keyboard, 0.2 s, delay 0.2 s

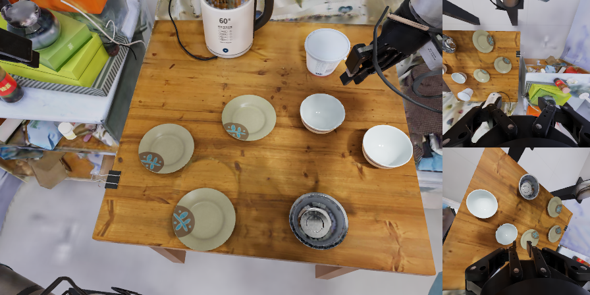R 238 519 420, -38 92 3, -88 -35 -32, 29. L -336 331 326, 6 88 47, -100 1 10, 87. Camera 758, -6 89 46, 100 6 0

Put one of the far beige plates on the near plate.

R> a29 f39 w27 k4 q5 j3
